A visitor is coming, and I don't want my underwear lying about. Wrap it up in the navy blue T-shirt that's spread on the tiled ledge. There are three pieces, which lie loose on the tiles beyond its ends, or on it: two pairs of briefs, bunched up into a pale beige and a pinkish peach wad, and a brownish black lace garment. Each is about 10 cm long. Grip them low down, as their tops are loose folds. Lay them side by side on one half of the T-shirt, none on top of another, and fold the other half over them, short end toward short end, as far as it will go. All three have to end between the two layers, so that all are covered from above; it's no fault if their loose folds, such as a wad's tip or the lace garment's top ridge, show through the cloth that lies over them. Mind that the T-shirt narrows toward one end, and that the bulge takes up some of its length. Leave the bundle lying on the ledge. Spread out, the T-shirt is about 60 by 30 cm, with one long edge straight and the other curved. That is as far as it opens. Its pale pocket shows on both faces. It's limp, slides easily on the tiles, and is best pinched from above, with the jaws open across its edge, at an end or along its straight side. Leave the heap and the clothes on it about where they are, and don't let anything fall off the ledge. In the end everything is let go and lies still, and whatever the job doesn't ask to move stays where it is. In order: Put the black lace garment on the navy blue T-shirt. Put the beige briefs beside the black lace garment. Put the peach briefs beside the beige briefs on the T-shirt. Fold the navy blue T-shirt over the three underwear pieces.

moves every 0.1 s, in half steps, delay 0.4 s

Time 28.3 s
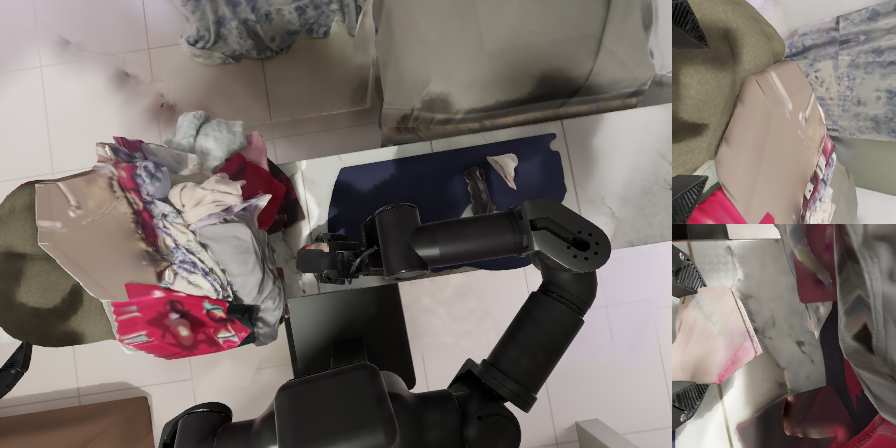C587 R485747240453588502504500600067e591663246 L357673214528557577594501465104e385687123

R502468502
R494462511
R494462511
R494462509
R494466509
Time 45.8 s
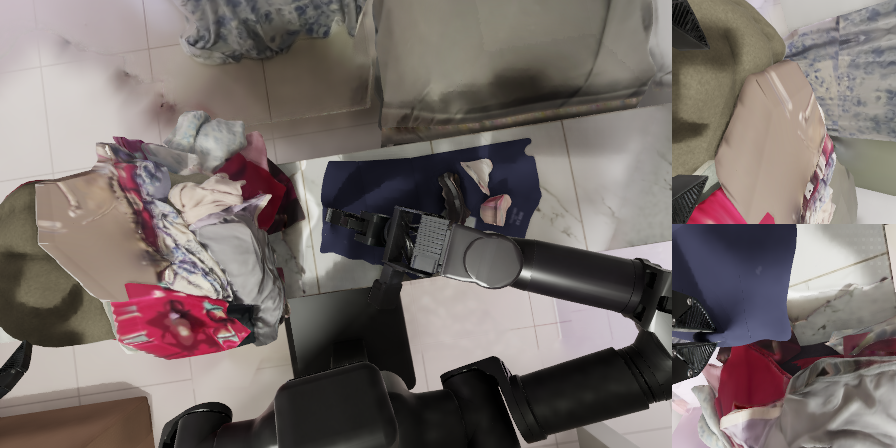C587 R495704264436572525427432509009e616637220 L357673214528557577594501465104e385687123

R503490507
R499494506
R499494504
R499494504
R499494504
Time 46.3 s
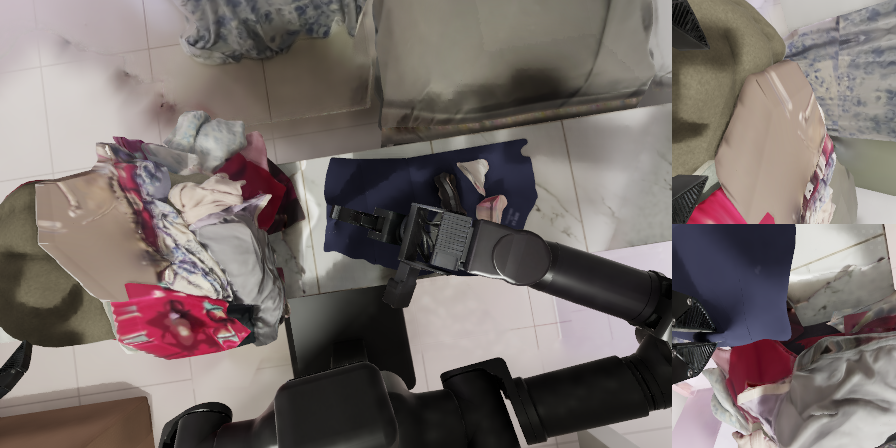C587 R498699264429566525435425511009e621643215 L357673214528557577594501465104e385687123

R499496504
R500496502
hold
hold
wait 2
Re500500498
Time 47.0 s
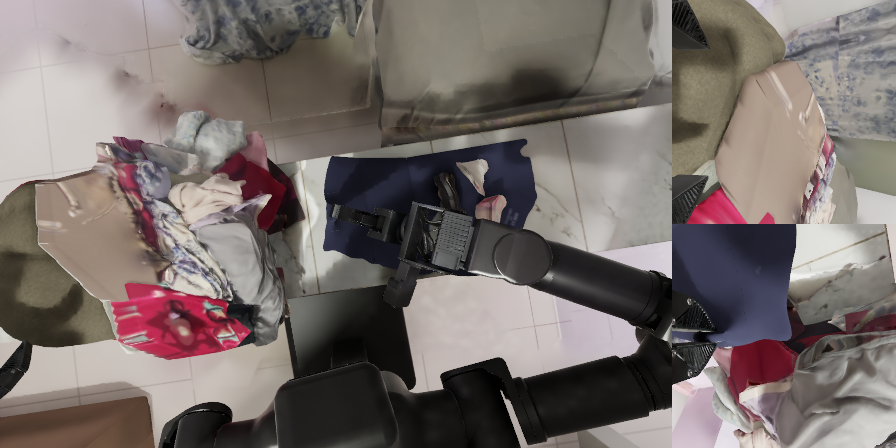C587 R498698265429565525435425510009e621643214 L357673214528557577594501465104e385687123

R500500500501498504491e501496496
R500500502500498508491e502492492
R506500503498498510491e502488488
R508496502500496512491e503486484
R511494504499498516491e506484481
R517490505498500520491e506482477
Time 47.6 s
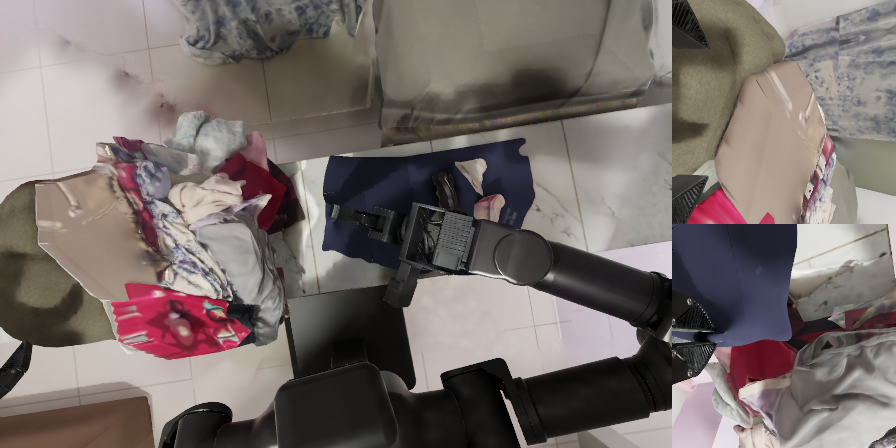C587 R497698265427563525437423509009e621642214 L357673214528557577594501465104e385687123

R523488506498502520491e507482473
R529482508496502522491e508484471
R533478508496502522491e508486469
R537476509498506522491e508490467
R537474507498506522491e508492467
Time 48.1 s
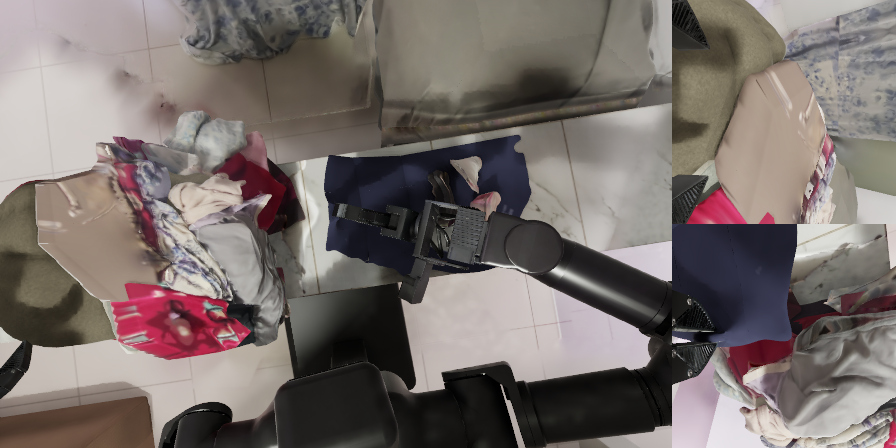C587 R499696265418552523449415510009e622639209 L357673214528557577594501465104e385687123

R535476507498506522491e508494471
R531478508499506518491e507496475
R526484505497504514491e506498481
R518488503498504508491e503498486
R510496502e502498492
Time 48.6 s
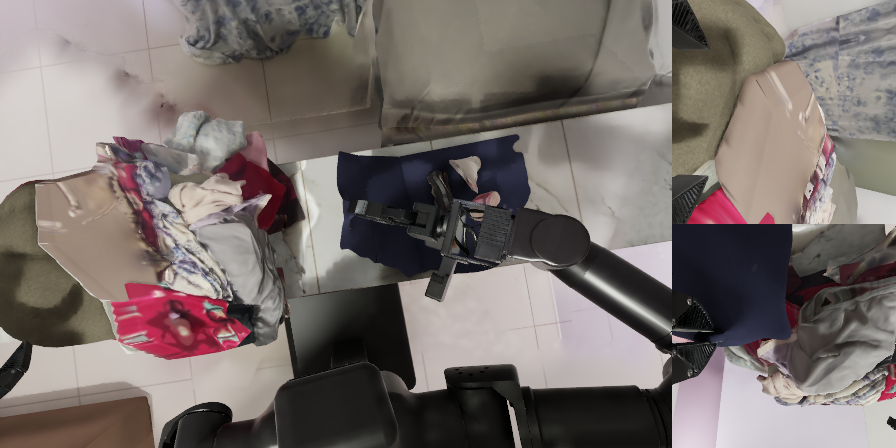C587 R507689266409535524467406513009e625636202 L357673214528557577594501465104e385687123

R502498498
hold
hold
hold
hold
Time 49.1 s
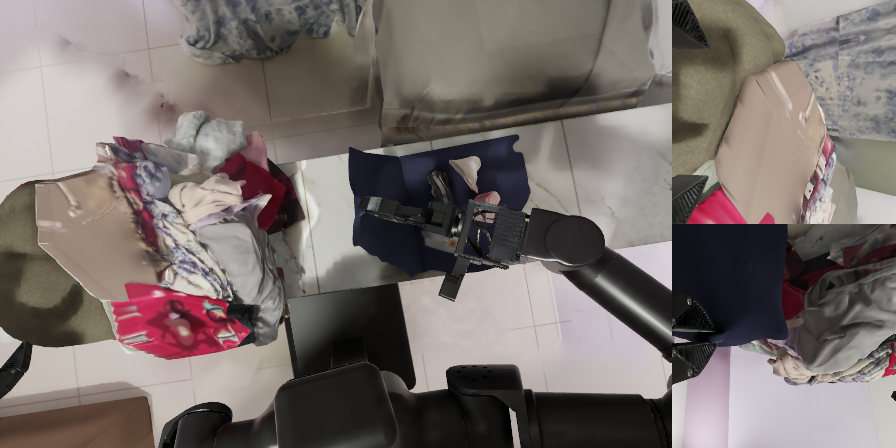C587 R511686267408528527475404515009e625636198 L357673214528557577594501465104e385687123

hold
hold
hold
R510494502500498500491
R522488502498496498491
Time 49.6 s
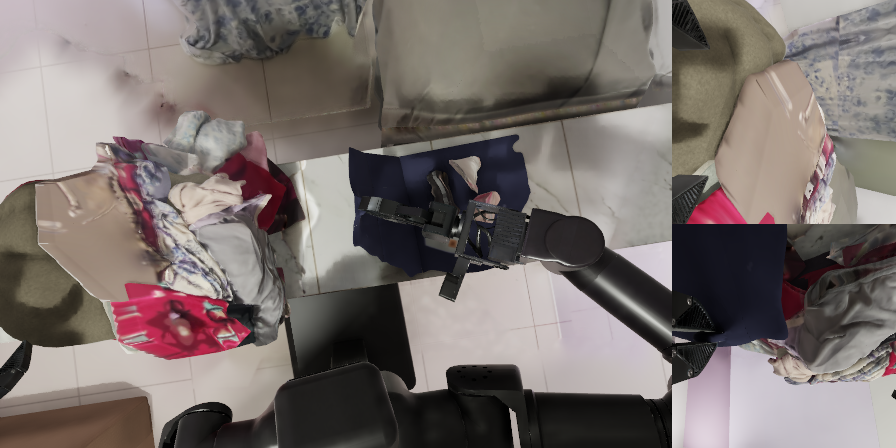C587 R511686267408528527476404515009e625636198 L357673214528557577594501465104e385687123

R529486510
R527486509501498494491
R527486509
R527484509501498496491
R527484509499498496491
R521488508
R523490508501498496491
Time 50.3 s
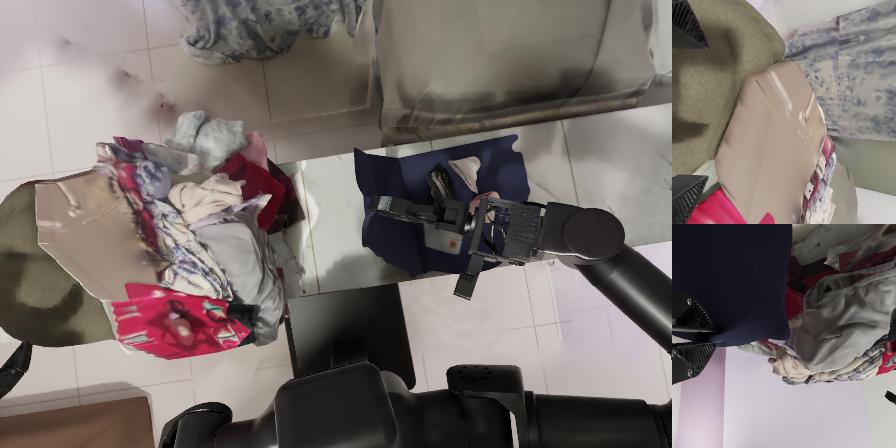C587 R516684267408530523473405515009e625633197 L357673214528557577594501465104e385687123

R527492507501498496491
R529492510501498496491
R529492510501498494491
R529492510501498494491
R529492508501498496491
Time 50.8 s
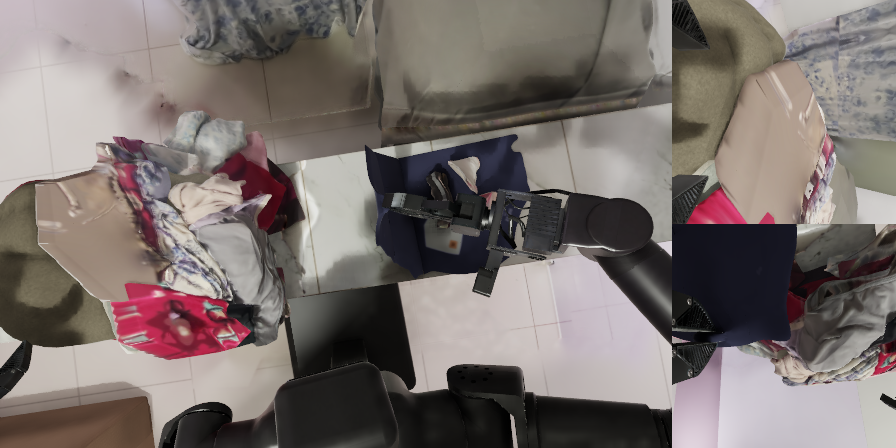C587 R522681268408533521470406515009e624630196 L357673214528557577594501465104e385687123

R529494508499498496491
R521496508
R521496508501500496491
R525498507501498496491
R531498508501498494491
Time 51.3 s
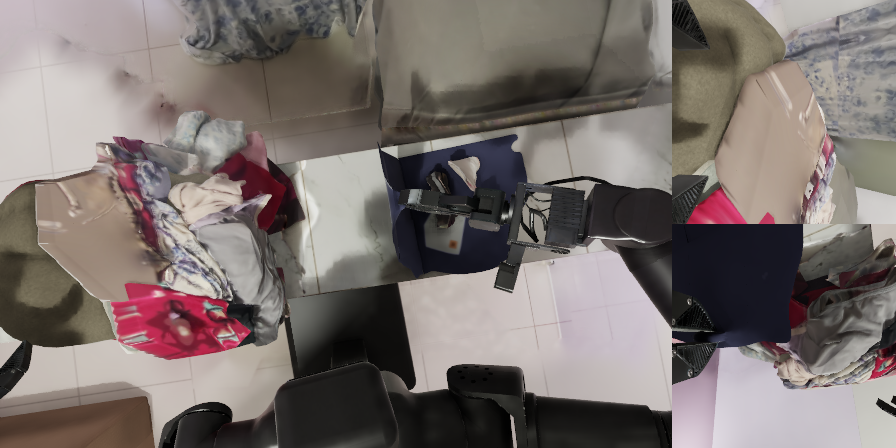C587 R529678269409536518466407514009e623629196 L357673214528557577594501465104e385687123

R531498508501498496491
R529498508501498496491
R529498510501498496491
R529498508501498496491
R519498506
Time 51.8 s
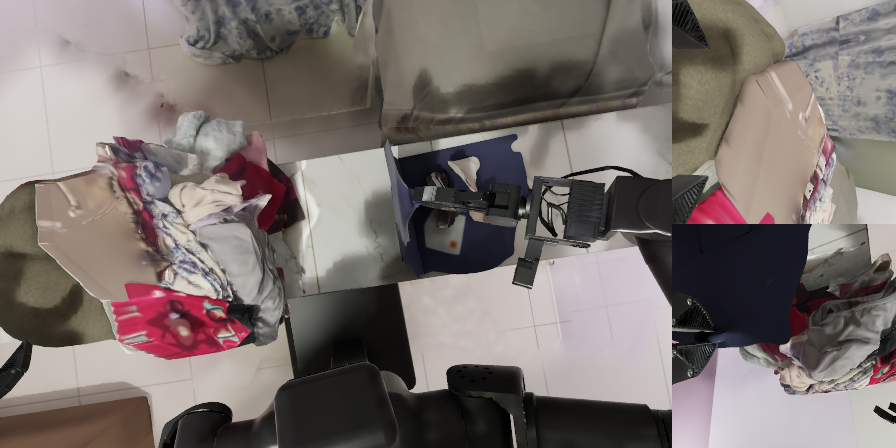C587 R535677270410540516462408514009e623629196 L357673214528557577594501465104e385687123

R519500506501498496491
R525502507501496494491
R531502510
R531502510501498496491
R531504508501498494491
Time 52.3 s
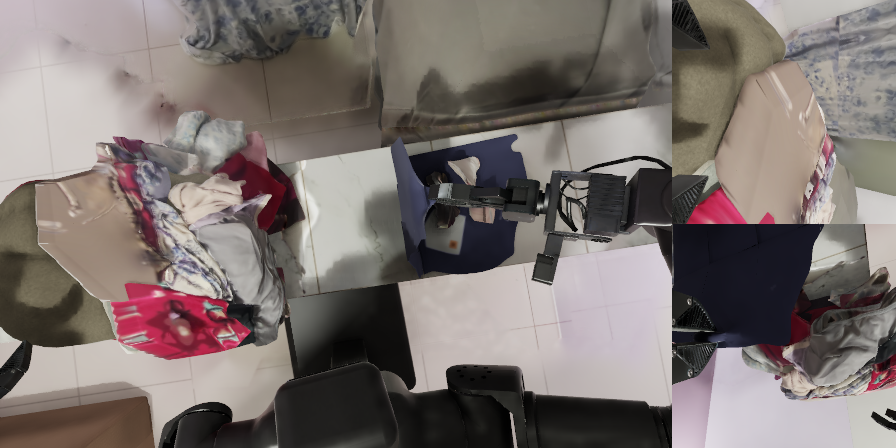C587 R542677271411542515459410513009e623630198 L357673214528557577594501465104e385687123

R529502508501498494491
R529502508501498496491
R519502506
R519506508501498496491
R525506507501496494491
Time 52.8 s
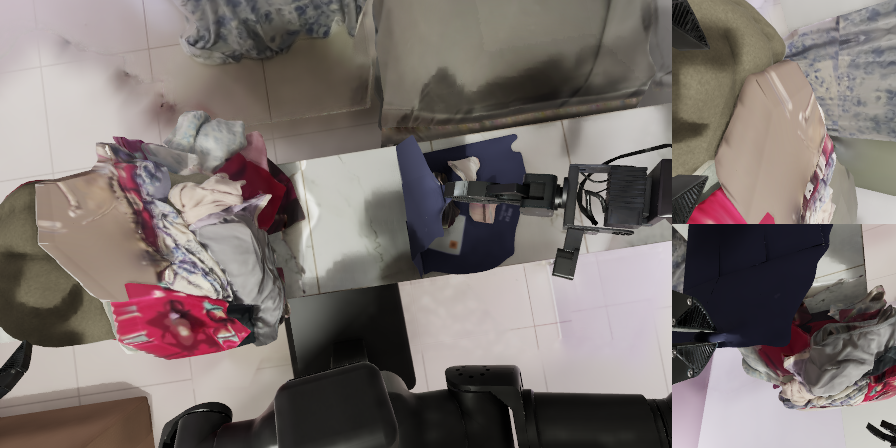C587 R549677272412546512455411511009e623631200 L357673214528557577594501465104e385687123

R529506508503498494491
R529508508503498494491
R529506508501496494491
R529506510502498492491
R529508510501498494491
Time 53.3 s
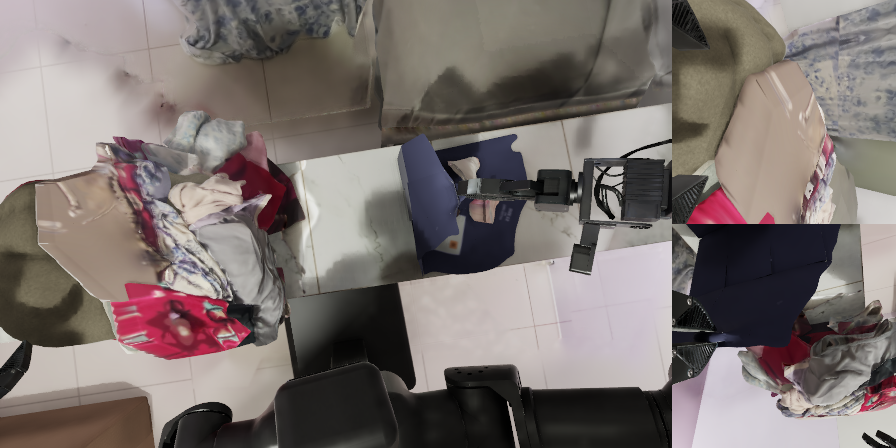C587 R555678273414550510451413509009e622632203 L357673214528557577594501465104e385687123

R519504506
R517506505501498496491
R524510505503498494491
R527508507503496493491
R527508507502496492491e477466512
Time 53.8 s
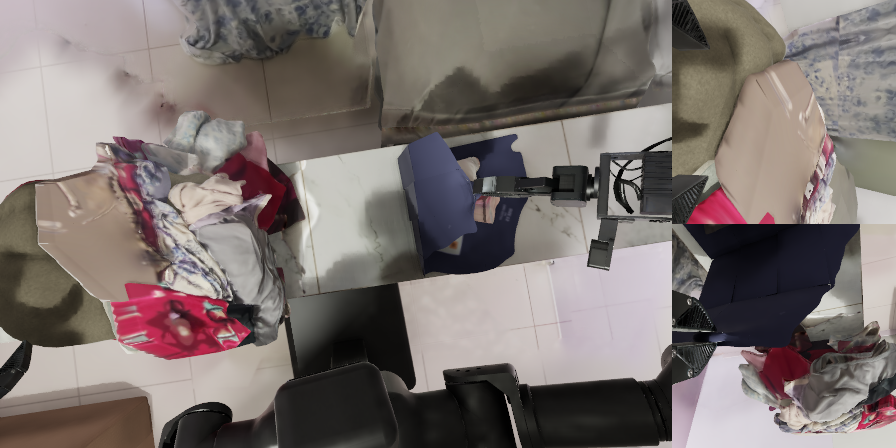C587 R562679274416554508446416506009e622634207 L357673214528557577594501465104e385687123

R523506506502496492491
R526510505503498493491
R525510507503498494491
R515504505e491486504
R515508505501498496491
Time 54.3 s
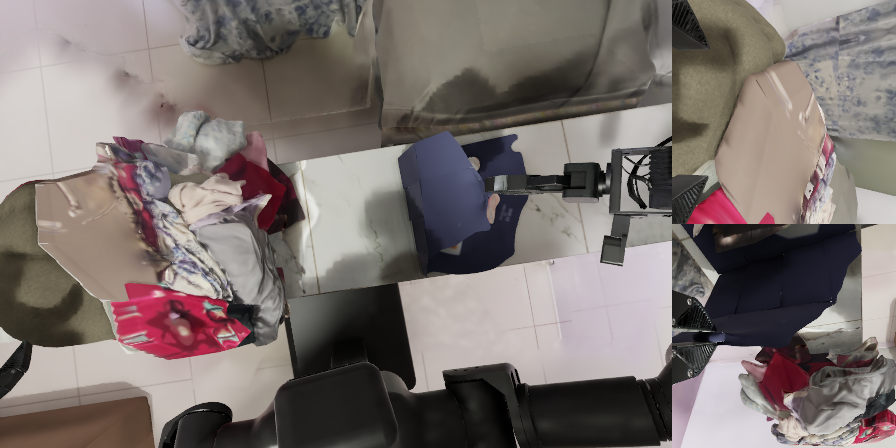C587 R569681275419558507442419503009e618629209 L357673214528557577594501465104e385687123

R526514503502496492491
R524514505503496494491
R521514506503496494491e491486502
R523514506503496494491e485478501
R528518501502496490491
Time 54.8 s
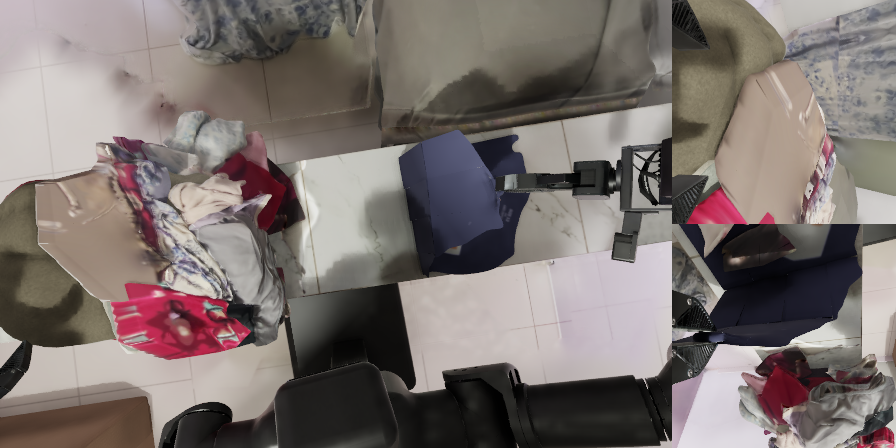C587 R575684276422562506438422500009e616626211 L357673214528557577594501465104e385687123

R528516503502498492491
R516508503
R514512503502498498491e485480503
R520516504e483476505
R531524500501498494491
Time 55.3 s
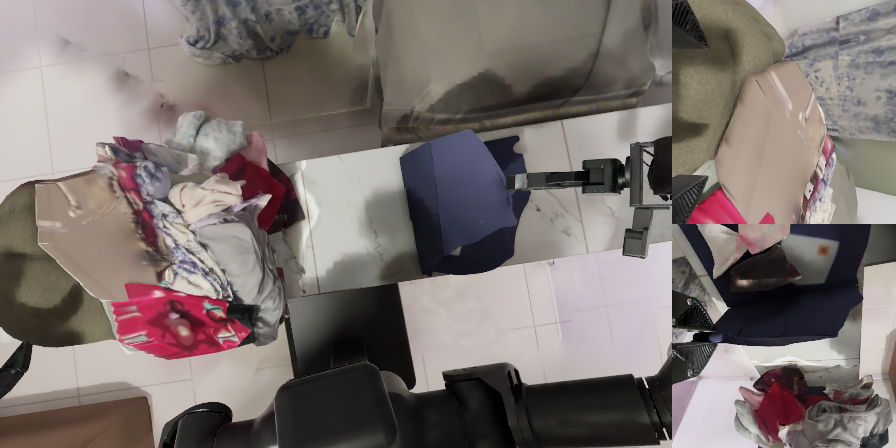C587 R581687277425566505433425496009e615625212 L357673214528557577594501465104e385687123

R528524501
R524520503501498496491
R526522503e492496509
R524520505502498498491e492496509
R520516502
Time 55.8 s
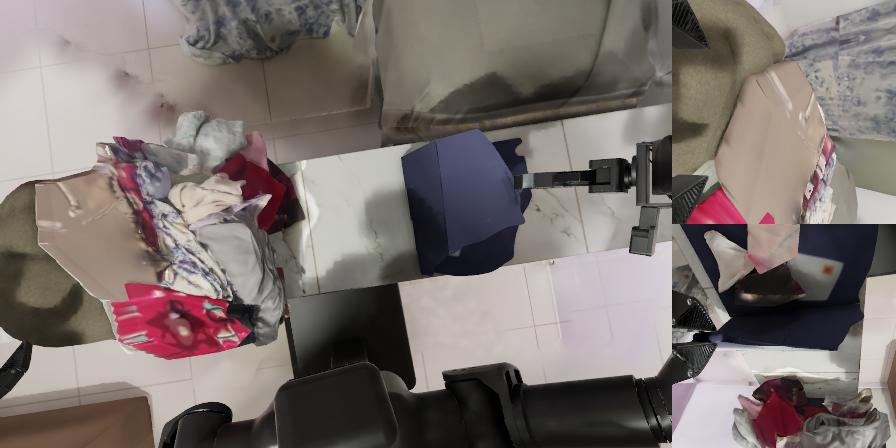C587 R586690278427568505432427493009e613622212 L357673214528557577594501465104e385687123

R518518501
R520520504502498498491
R522526502
R522524502502498500491
R522526502
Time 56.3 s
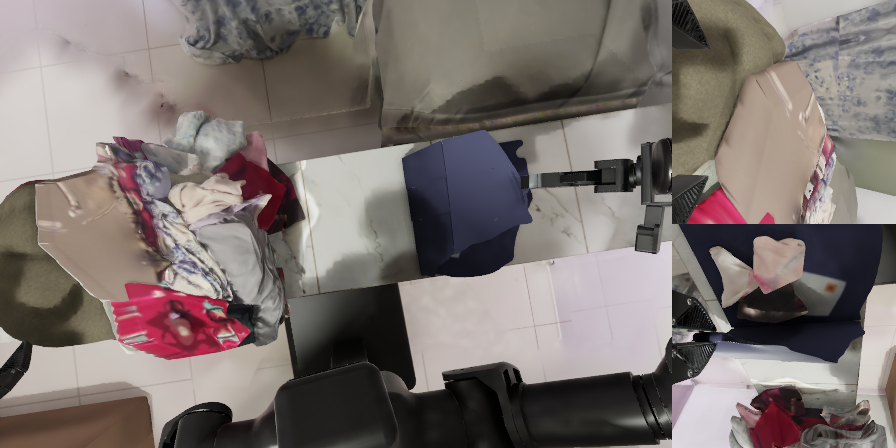C587 R591694279428569505431428491009e612623214 L357673214528557577594501465104e385687123

R522526502502498500491
R522526502502496500491
R516518501
R514520501
R516524503502498498491
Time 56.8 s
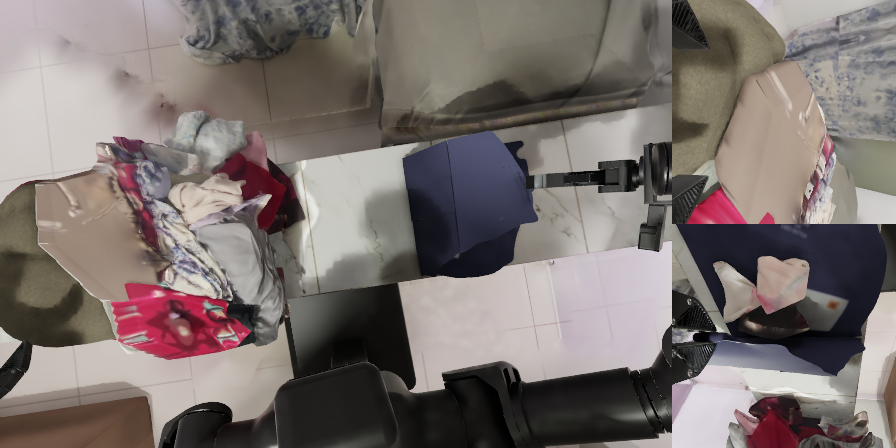C587 R596699280428569505431429488009e613626215 L357673214528557577594501465104e385687123

R518528501504498499491
R518528503
R518528503504498501491
R516528501
R516526501502498500491
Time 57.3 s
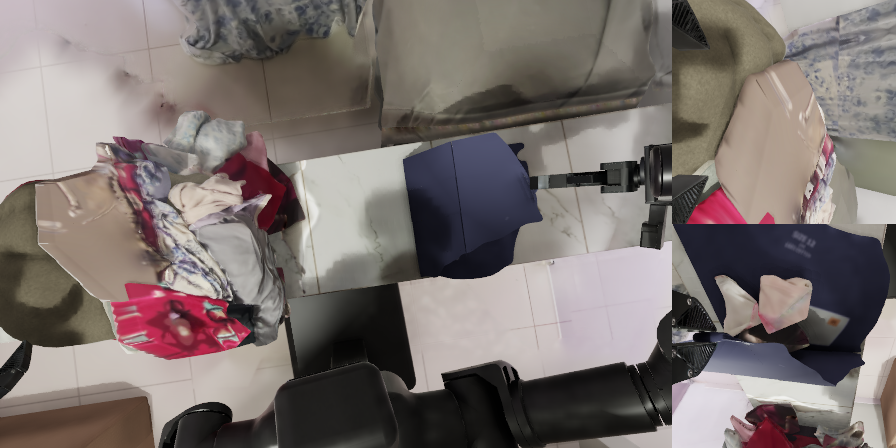C587 R600704280428569504431429485009e614629216 L357673214528557577594501465104e385687123

R512518502
R510520502502500500491
R512526502504498501491
R514530501
R512530500504500501491
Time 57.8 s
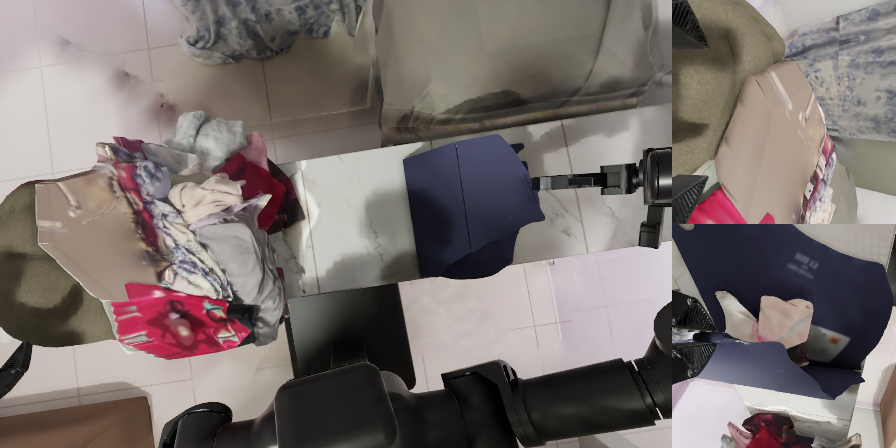C587 R604710281428569505432429482009e616633217 L357673214528557577594501465104e385687123

R512530500e511524496
R512530500504498501491
R511528504
R508520502
R506522501502500500491
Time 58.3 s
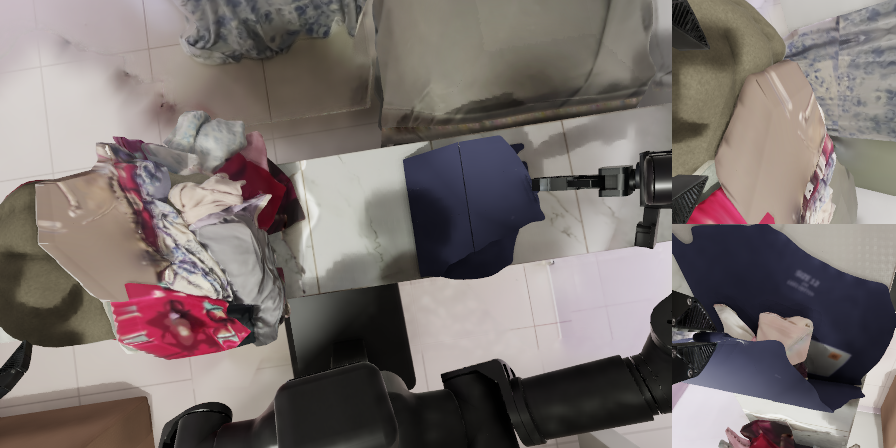C587 R606716281427569506432430480009e617637217 L357673214528557577594501465104e385687123

R506526501504500501491
R508530500504500501491
R508530502504500501491
R508532502504500501491
R508532502
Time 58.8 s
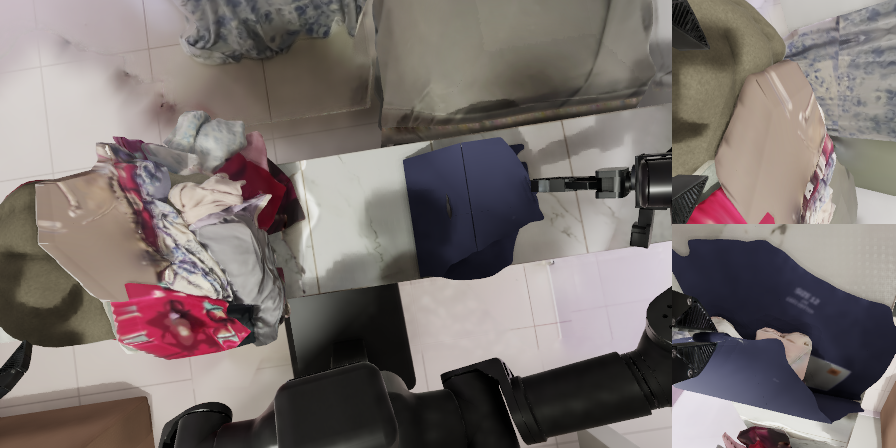C587 R608722282427568507432430477009e619641217 L357673214528557577594501465104e385687123

R508532502504500501491
R504520501
R502508498502500500527
R500502500500500500527
R502502500500500500522
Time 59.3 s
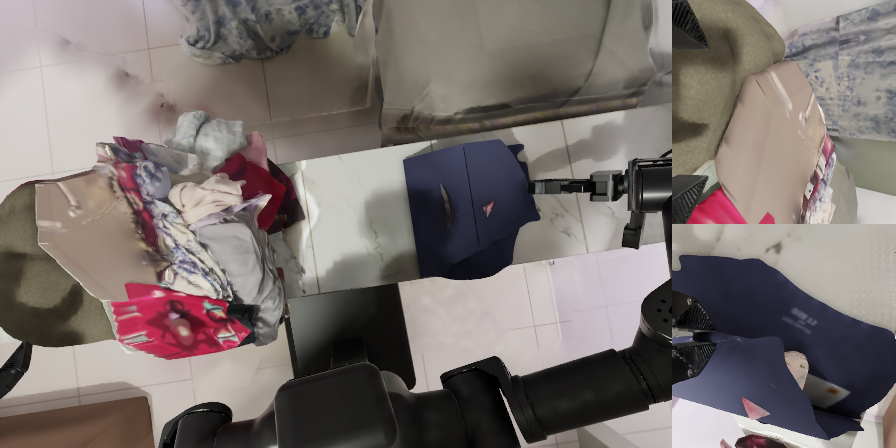C587 R610729282427567509433430474009e620645218 L357673214528557577594501465104e385687123

R502502500500500500509
hold
hold
hold
hold
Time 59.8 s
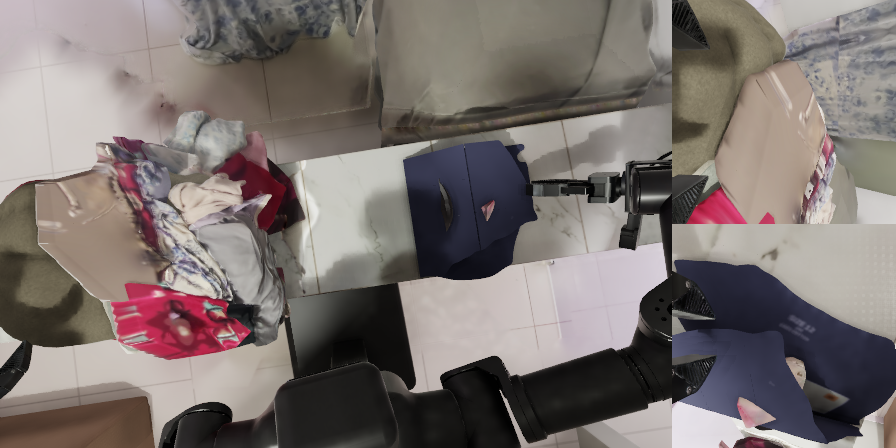C587 R610731282426567509433430474034e620646217 L357673214528557577594501465104e385687123

R504488499
R510478500
R512472500
R513474498
R513472498
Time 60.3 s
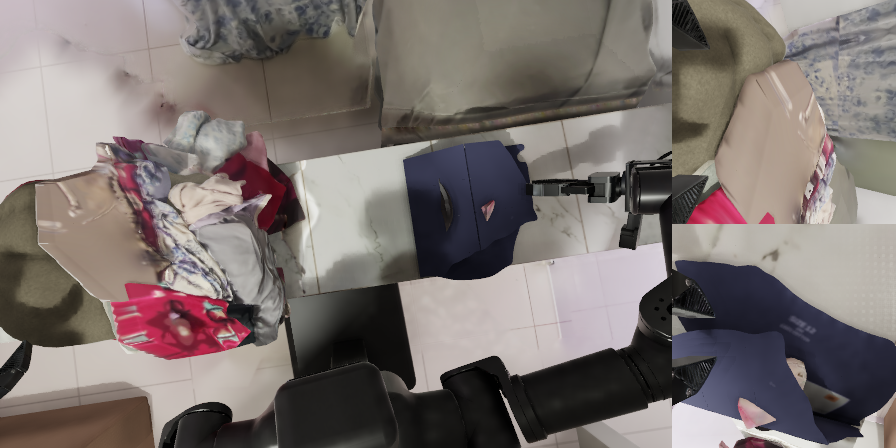C587 R611731282426567509433430474035e620646217 L357673214528557577594501465104e385687123

R515472499
R512476500
R510476500
R509472498
R508470500
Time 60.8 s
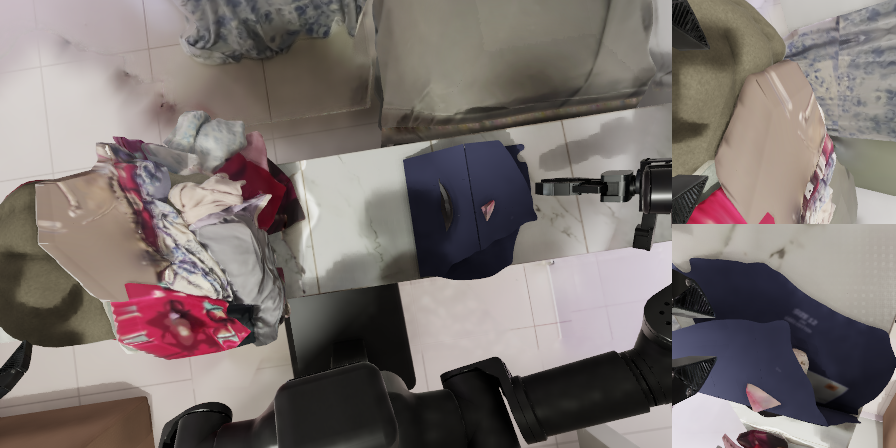C587 R613724281426567509433430474035e620644217 L357673214528557577594501465104e385687123

R508470500
R508472500
R506476499
R504486499
R502496498
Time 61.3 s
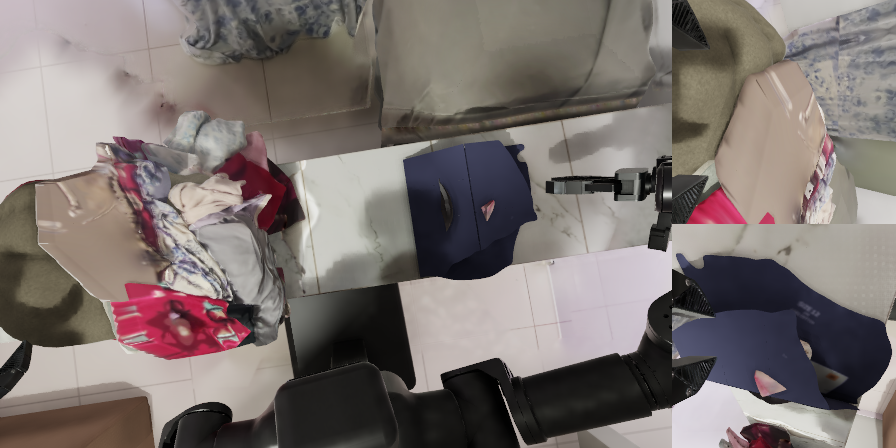C587 R615717281426567509433430474035e620641216 L357673214528557577594501465104e385687123

hold
hold
hold
hold
hold
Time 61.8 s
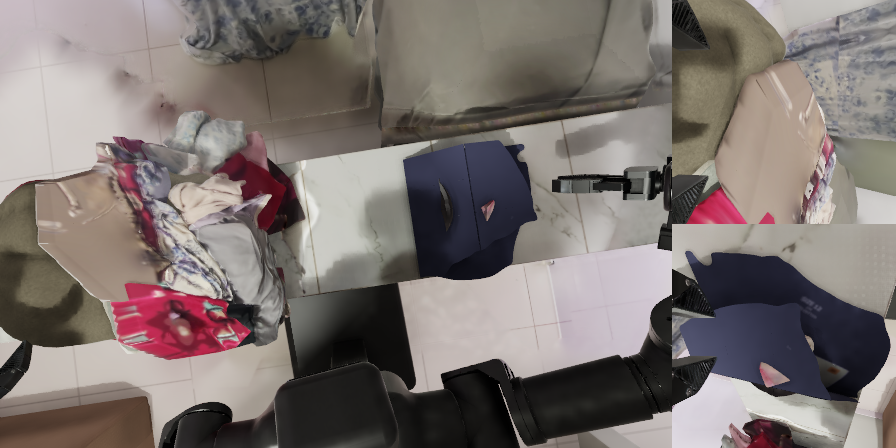C587 R616714281426567509433430474035e619640216 L357673214528557577594501465104e385687123

hold
hold
hold
hold
hold
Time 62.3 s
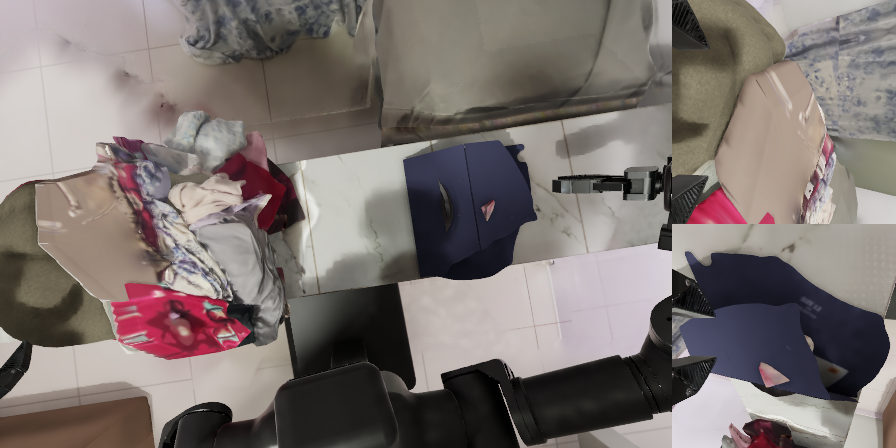C587 R616714281426567509433430474035e619640216 L357673214528557577594501465104e385687123

hold
hold
hold
hold
hold
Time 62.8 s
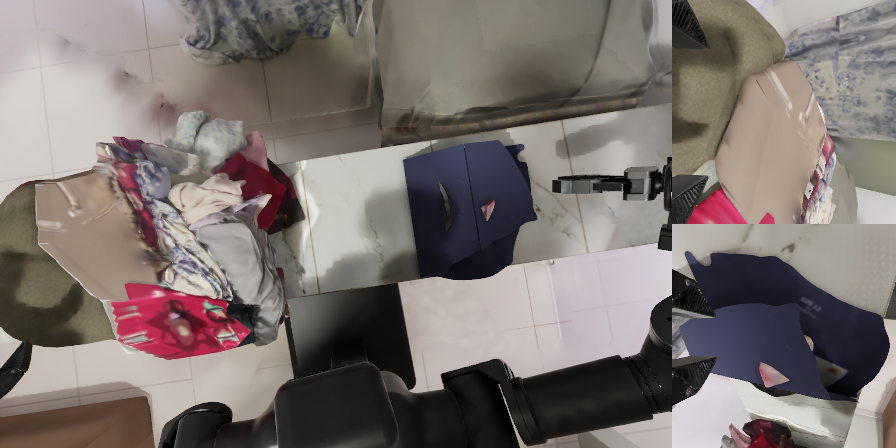C587 R616714281426567509433430474035e619640216 L357673214528557577594501465104e385687123

done
